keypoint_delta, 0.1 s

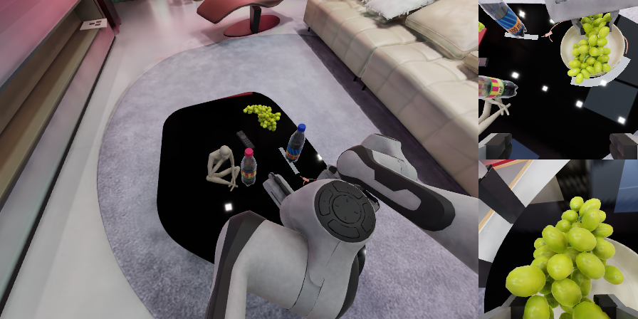R 303 651 222, -33 84 -42, -37 30 88, 49. L 111 482 148, -1 96 27, 56 23 -80, 77. Camera 771, -3 83 56, 100 4 0

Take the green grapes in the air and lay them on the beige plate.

R500516504503505509508501498 L500500500502501497497499504
